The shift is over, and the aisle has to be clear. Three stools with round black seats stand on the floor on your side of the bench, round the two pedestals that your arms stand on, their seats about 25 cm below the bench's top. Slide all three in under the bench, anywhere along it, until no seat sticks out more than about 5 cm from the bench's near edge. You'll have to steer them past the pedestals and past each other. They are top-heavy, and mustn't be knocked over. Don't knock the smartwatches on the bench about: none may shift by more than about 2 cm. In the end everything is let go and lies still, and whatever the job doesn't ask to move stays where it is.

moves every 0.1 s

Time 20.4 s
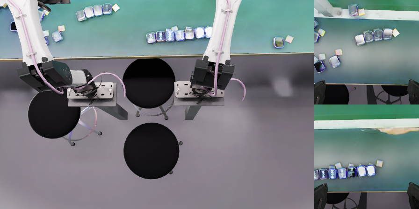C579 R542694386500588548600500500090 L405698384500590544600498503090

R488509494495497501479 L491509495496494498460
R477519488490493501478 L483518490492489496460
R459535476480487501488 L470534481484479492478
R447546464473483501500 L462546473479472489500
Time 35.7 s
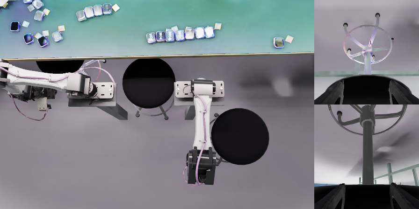C579 R556847257562575525462500592050 L340827332502596526400501502049

R528477509510508483500
R528477510510508483500
R528477509510508483500
R528477509510508483500
R512481509506503489500 L502487500497503499500
R496485508503498496500 L504474500495506499500
R484477512505500497500 L509452500492512498500
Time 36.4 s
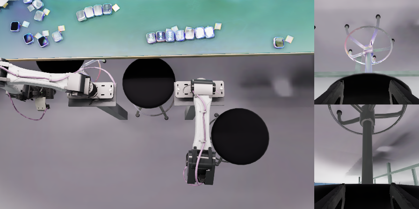C579 R555846258562574526461501592050 L340822331502597524400501504049

R473468515508503500500 L514438500489516497500
R455454518511507503500 L521432501487520496500
R441447513510508507500 L528432500486521495500
R431443510507508509500 L534434497485522495500
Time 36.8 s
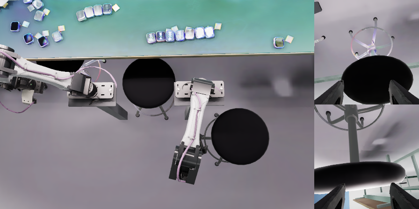C579 R545837265564571529469489594050 L340801333502599514402499520049

R428442513507507510500 L538436495485523495500
R430441522507507510500 L539436496485525496500
R433441530508506510500 L539437497484527497500
R436440536507506510500 L543439500484531499500
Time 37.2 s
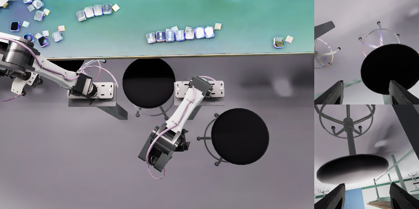C579 R520817271560576524486480597050 L348775335499600500411499546049

R438440539507506510500 L546441502484534500500
R441439543506507510500 L551448506485540499500
R445438548506507510500 L552454510485544499500
R450438553506509510500 L552467514486547498500
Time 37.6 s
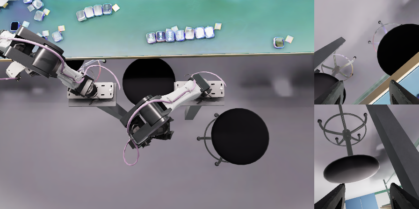C579 R501800284555581519503476597050 L361756341490599492438500578049

R455438558506510510500 L552477516486548497500
R464439564507512509500 L549485516487549496500
R470440568508514508500 L546489517488549497500
R480440572508516507500 L544493516490549498500
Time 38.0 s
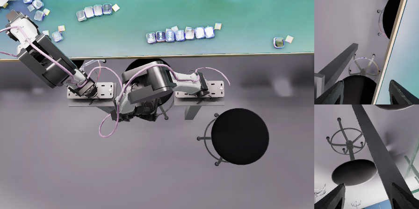C579 R489785300549586513522474594050 L375750348486599489480508598049

R487441573508518506500 L542495516491549499500
R499441575508522505500 L542497516491548499500
R507442575508524505500 L541498516492548500500
R516444573507528505500 L541500515492548500500
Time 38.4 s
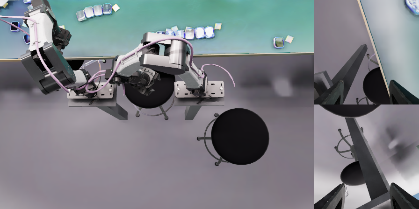C579 R487767326545589502554471579050 L392748356482598493538514591049

R523445571507531506500 L541501514493549500500
R536449566507535505500 L541502512494549501500
R545451562507538504500 L542503510494549501500
R556456553507541503500 L543503506495549502500
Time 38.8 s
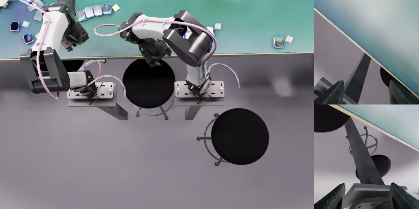C579 R496755346539591490581471552050 L405747360480598498575517563049

R563459547506544502500 L544504504495549503500
R572464533505546501500 L544505500495548503500
R577468524504548500500 L543505499495548503500
R580474509501549500500 L542505495495548504500
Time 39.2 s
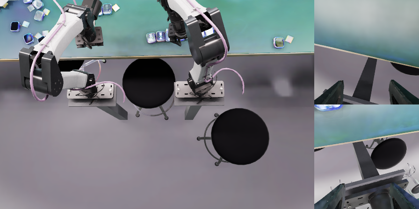C579 R522745359525592471596471493050 L422748360480598505598520509049

R580477500499549499500 L543506492496548504500
R578483486495549500500 L542508488496549504500
R576487476493549501500 L541510486496548505500
R571496463490549504500 L540511484496548505500
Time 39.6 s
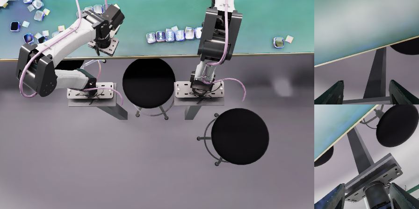C579 R546741356505590457579470446050 L434748356481598510591521463049

R566503456488549507500 L541512482497548505500
R558510448488547509500 L539515479496548505500
R553515445489547511500 L537517476496549506500
R545521440492545511500 L535520473496549506500
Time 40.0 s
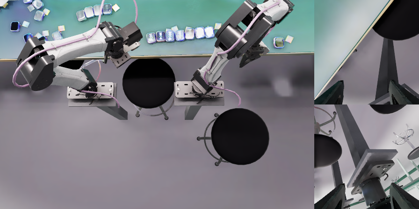C579 R569747336462580453533465412050 L447752347483597515553522418049

R541524438493544510500 L535522471497549506500
R536529437496542508500 L533526469497548506500
R535534437497540505500 L533529468497548507500
R532539435498538500500 L531535466497548507500
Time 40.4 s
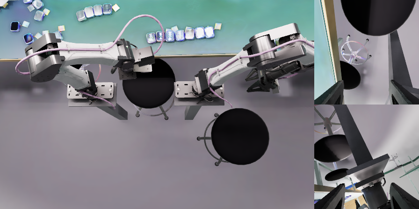C579 R579758315432570478490462408050 L456758336484597519503519402049

R530542434498536497500 L530540465497548507500
R527545433497534494500 L527548465497548507500
R525547432496534492500 L527554464497549507500
R521548432494533490500 L524561464496548506500
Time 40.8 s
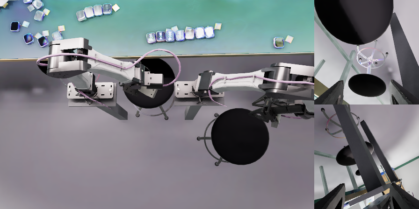C579 R586773292430571506454462420050 L462772325483596523452512413049

R519548431493533488500 L523565464496547505500
R518549431492532487500 L521568465495546504500
R517550430491532486500 L520570465495545503500
R515550429490532485500 L519571465494543501500
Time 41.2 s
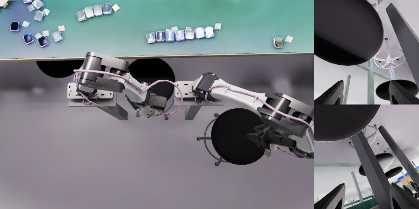C579 R588789270443579524426464443050 L464793315484595527417501444049

R513549428490531484500 L519571464493542500500
R512548426488530482500 L520566465492539497500
R512548424487530482500 L519561466491535496500
R511544429487527482500 L515550472492528496500
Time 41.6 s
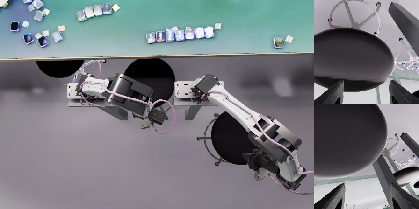C579 R589805247464588531408472472050 L467812307491596527402497479049

R511540434487524483500 L512541476493523496500
R510530447488519486500 L509527483494515497500
R511523455489515487500 L505516489495509498500
R511513469492510491500 L501510493496504499500
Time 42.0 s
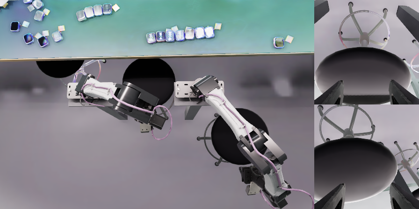C579 R587815232480594528402482492050 L471818303499597524400500494049

R512506480494506493500 L497509495497502501500
R512501487495504495500 L495508497498502501500
R510499490496504496500 L494508497
R508499491496503497500 L494507498
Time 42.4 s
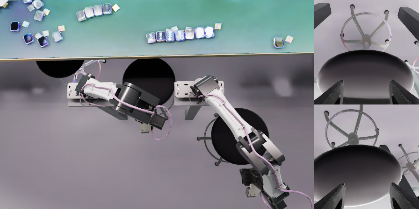C579 R588817230483595527401484495050 L471819303500597523400501496049

R508499491496503497500 L494505498
R507499492497503498500 L496502499
R505498494498502498500 L498501500
R504498495 L498500501
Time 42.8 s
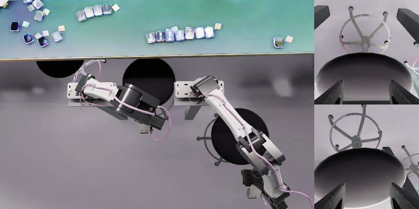C579 R590817228486596525401486498050 L470820302499598522400500496049

R501499498
L498500501
hold
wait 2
R500524498 L501521503506500501500
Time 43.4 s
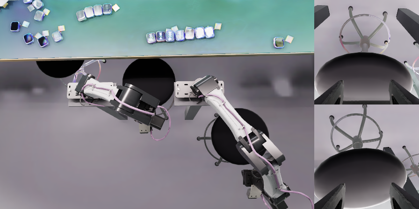C579 R590817228487596525401487498050 L470820302499598522400500496049

R500549497500501501500 L503542506511500501500
R498572499502501501500 L505558508516500500500
R493583507504502503500 L507559511518499498500
R491567515505501502500 L508546513514499497500
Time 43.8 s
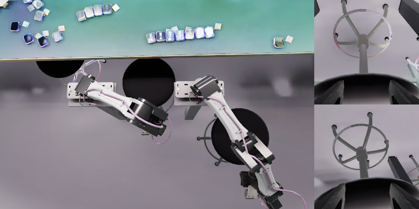C579 R593839225489597522401489499050 L470841303497594534400497499049

R491546520505501501500 L507535516509498497500
R493519522505501500500 L504517519506498498500
R499507515502500497500 L503508520504498498500
R501501513500500496500 L506502519503499497500
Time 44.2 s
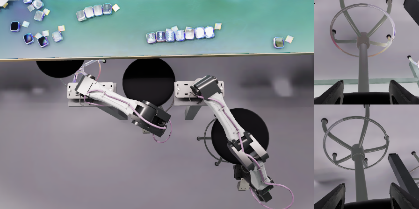C579 R589849232487595528401487500050 L470848306496592538400497498049

R507493506498500494500 L507499518502500497500
R505492511502500496500 L501498518504501499500
R503493517506499498500 L497497519507501500500
R500493526511499500500 L493495522509501501500
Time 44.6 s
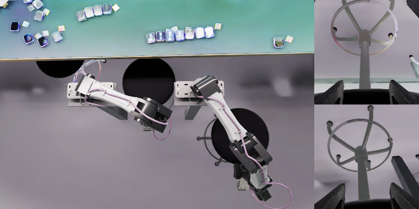C579 R589849232492597524400491501050 L470848309498592538400499498049

R497493536514499501500 L488493527512501503500
R494492545518500502500 L483491534516501504500
R492492555522500503500 L478489540519500505500
R490491563525500504500 L479489548518500504500
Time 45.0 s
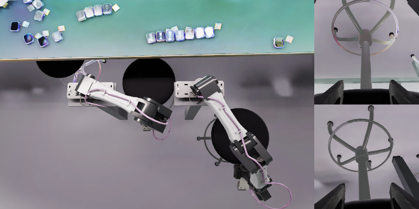C579 R589849232492597524400491502050 L471848309498592538400499499049

R488491571528499505500 L480489555518499504500
R487490579531499505500 L483489564518499503500
R486489587534499505500 L485489570519499503500
R488488594537499503500 L486488575520499503500
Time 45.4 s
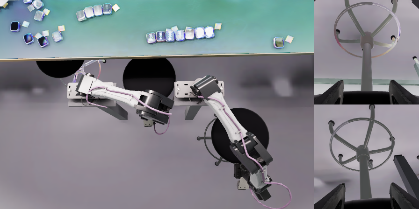C579 R590849233493597525400492503050 L472848315500593536400501497049

R490486599538499503500 L488487577520500503500
R491486606540499503500 L491487579521500502500
R493485610541500502500 L495486580521499501500
R493486616538499502500 L499486580521499500500
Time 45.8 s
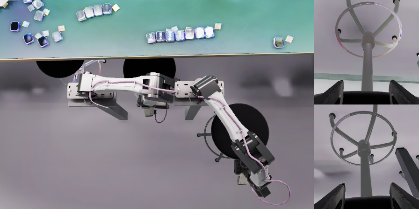C579 R591849241496594533400495501050 L473848330502593536400503495049

R493486618534500503500 L503485580522499499500
R492485621531499504500 L506483579522499498500
R492486620529500505500 L509482579522498497500
R489486618527501506500 L511481575522498497500
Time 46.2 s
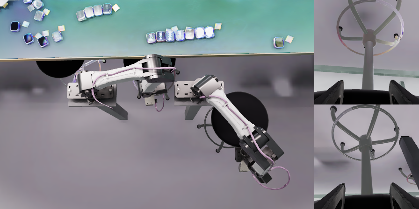C579 R593848258497592538400498497050 L473848345503592539400505495049

R486486614525502507500 L513481572521498497500
R481486608523502508500 L513481564520498497500
R479486603521503508500 L512481557520497497500
R478486599519503508500 L512482548519497497500
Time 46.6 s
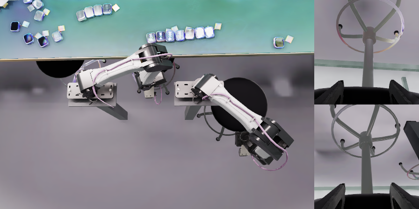C579 R594848278496591541400498495050 L472847354502591541400504496049

R478485596518504507500 L513482541518496496500
R478486595517504507500 L501492511508499501500
R479486595518505506500 L488502484499501506500
R480486595518505506500 L491488471496502506500
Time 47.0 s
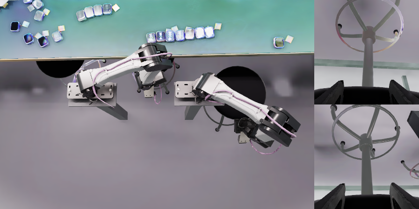C579 R594848294496592539400498494050 L472847353502591542400503498049

R481486595518505505500 L496474461493501504500
R484485593518505504500 L501460458490500503540
R488485590518505503500 L514452461490497498540
R492484585518505502500 L522455466491496496522
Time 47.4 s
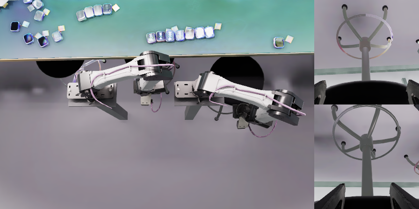C579 R593849311496592539400499493050 L470839341498594535400497503088

R497484581517505500500 L516461467491496497500
R501484578517505499500 L505471474492496500500
R505483576517504498500 L499478480493496502500
R509483575518503498500 L499486489496496501500
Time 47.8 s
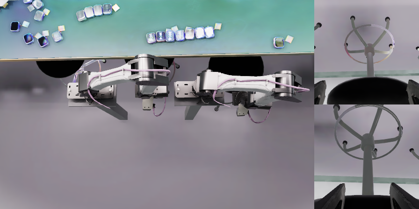C579 R594848328498592539400501493050 L474829332501596527400500503089

R512482574518503497500 L502491495498496500500
R514481574518503496500 L504493498499497499500
R517480573518503495500 L506493500
R517479570518502495500 L507493500
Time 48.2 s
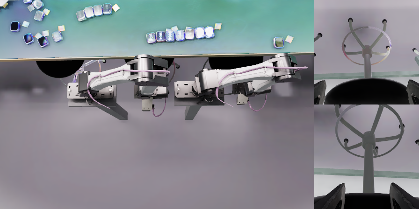C579 R595848345500591542400503493050 L472828331498597526400498501089

R518479566518502495500 L507493500
R517479557518501495500 L507494500
R518479552517500495500 L505496500
R519480543516499494500 L502498500
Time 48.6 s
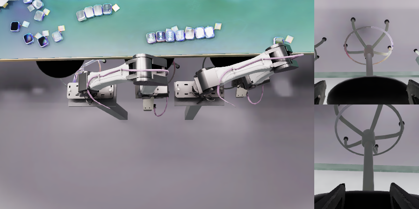C579 R594847353500590544400502496050 L474827331500597526400500500089

R519480537516499494500
R520480534516499493500
R520480532516498493500
R520480532516497493500
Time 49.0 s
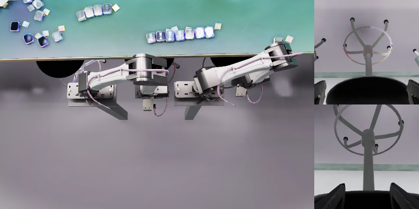C579 R594847354500590544400501497050 L474827331499597526400499500089

R520480532515497492500
R520480532516497492500
R520480532516497492500
R507491505506500498500
R494501477496503503500
R494487464493503503500
R494473454490502502500
R495460452488499501540
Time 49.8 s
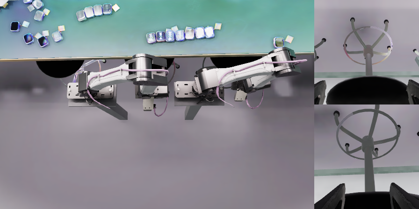C579 R593843345499592540400498503059 L474827331500597526400500500089

R501454455487496499540
R503458459487495498521
R497464460488495499500
R491474468490495501500
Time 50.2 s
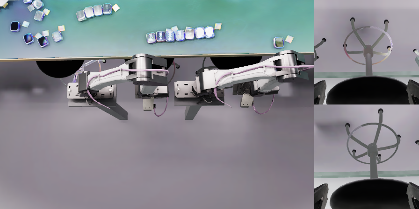C579 R596830334502595532400501503088 L474827331500597526400500500089

R488481474491496503500
R490488484493496502500
R492492490495496501500
R494495494497496501500
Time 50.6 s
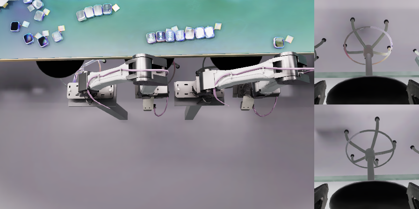C579 R595827330500596528400500502088 L474827331500597526400500500089

R495496495497497501500
R496496495497498500500
R495496495497498500500
R499496496
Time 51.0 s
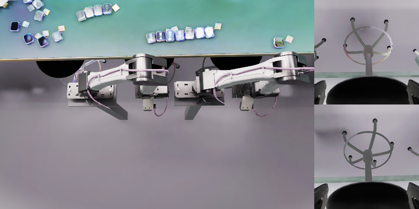C579 R594827329499596526400499501088 L474827331500597526400500500089

R501497497
R502498498
hold
hold
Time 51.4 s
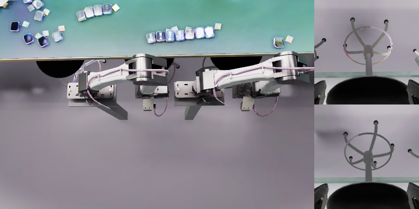C579 R594826328500597525400500499088 L474827331500597526400500500089

hold
hold
hold
hold
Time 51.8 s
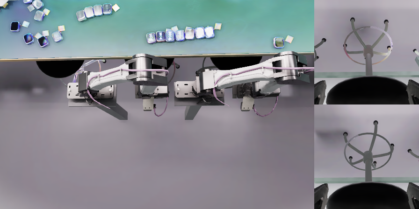C579 R594826328500597525400500499088 L474827331500597526400500500089

hold
hold
hold
hold
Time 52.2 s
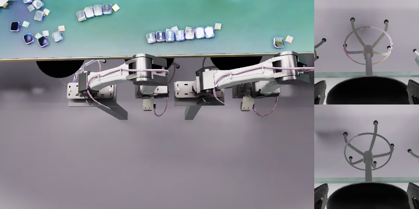C579 R594826328500597525400500499088 L474827331500597526400500500089

hold
hold
hold
hold
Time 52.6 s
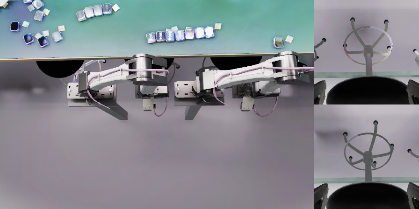C579 R594826328500597525400500499088 L474827331500597526400500500089

done
